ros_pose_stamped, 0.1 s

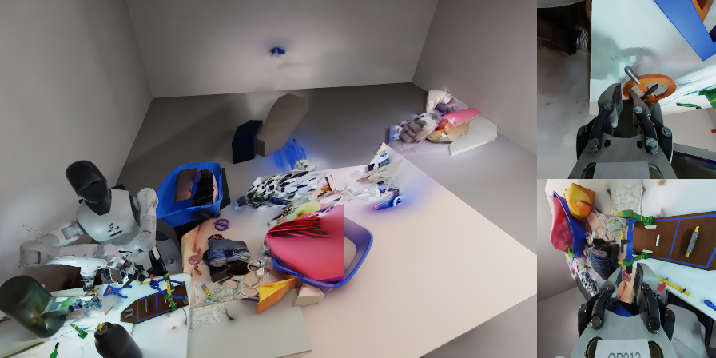R 456 82 291, 44 53 -72, -14 -75 -64, 20. L 214 -253 90, 3 -33 -95, 100 6 1, 10. Camera 1532 217 1658, -66 42 -62, 53 85 0
right_pose: {position: {x: 0.4561, y: 0.0825, z: 0.2910}, orientation: {x: -0.917, y: 0.142, z: -0.191, w: 0.321}}
right_gripper: {position: 0.0204}
left_pose: {position: {x: 0.2144, y: -0.2533, z: 0.0904}, orientation: {x: 0.678, y: 0.716, z: -0.111, w: 0.123}}
left_gripper: {position: 0.0103}

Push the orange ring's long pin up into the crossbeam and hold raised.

right_pose: {position: {x: 0.4563, y: 0.0823, z: 0.2912}, orientation: {x: -0.916, y: 0.143, z: -0.192, w: 0.321}}
right_gripper: {position: 0.0215}
left_pose: {position: {x: 0.2135, y: -0.2544, z: 0.1010}, orientation: {x: 0.678, y: 0.716, z: -0.113, w: 0.123}}
left_gripper: {position: 0.0000}
